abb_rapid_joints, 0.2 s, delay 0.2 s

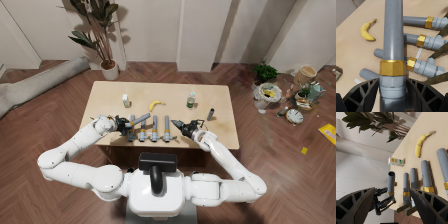R joints -79 -27 57 -118 132 17 -7, 425 -62 219, 56 79 -25, 6 -34 -94, 53. L joints 16 -11 8 -104 -47 16 -25, 451 245 118, 47 -48 -74, -84 -49 -21, 40. Camera -153 -35 1273, 54 1 -84, 6 -100 2
T_ROB_R: MoveAbsJ [-78.6,-26.6,57.0,-118.1,132.1,16.8,-7.3], vmax, fine, tool0;
T_ROB_R: g_MoveTo 53.4;
T_ROB_L: MoveAbsJ [15.8,-10.6,8.2,-104.0,-47.2,15.8,-25.1], vmax, fine, tool0;
T_ROB_L: g_MoveTo 40.0;

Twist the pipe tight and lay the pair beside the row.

T_ROB_R: MoveAbsJ [-82.3,-24.3,57.0,-116.1,114.4,9.8,3.9], vmax, fine, tool0;
T_ROB_R: g_MoveTo 52.3;
T_ROB_L: MoveAbsJ [17.2,-9.0,8.1,-107.9,-60.5,27.5,-12.0], vmax, fine, tool0;
T_ROB_L: g_MoveTo 22.1;
